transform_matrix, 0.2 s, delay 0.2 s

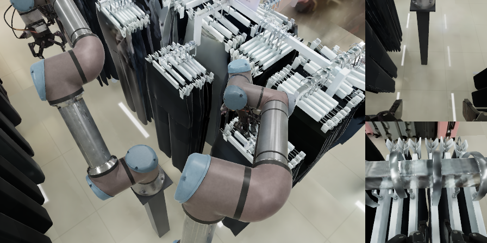R 416 83 1151, 1 -42 -91, -100 0 -1, 30. L -41 875 1231, 0 -42 -91, -100 -1 0, 88. Camera -163 -208 2127, 34 43 -84, 79 -62 0
right matrix: 0.001 -1.000 0.010 0.416 -0.906 -0.005 -0.423 0.083 0.423 -0.009 -0.906 1.151; gripper: 0.030
left matrix: 0.013 -1.000 0.002 -0.041 -0.906 -0.013 -0.424 0.875 0.424 0.004 -0.906 1.231; gripper: 0.088

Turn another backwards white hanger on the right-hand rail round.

right matrix: 0.006 -1.000 0.007 0.416 -0.905 -0.009 -0.424 0.080 0.424 -0.004 -0.905 1.142; gripper: 0.029
left matrix: 0.012 -1.000 0.002 -0.041 -0.906 -0.011 -0.423 0.876 0.423 0.003 -0.906 1.231
